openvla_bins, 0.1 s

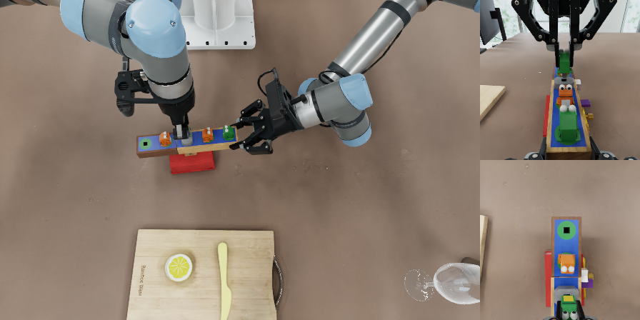R -127 -71 723, -4 38 92, -12 -92 38, 18. L -17 -56 792, -87 29 40, -11 -91 40, 49. Camera 803, 4 -39 -92

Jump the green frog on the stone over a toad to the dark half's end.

128 128 128 128 128 128 0 128 128 128 128 128 128 25
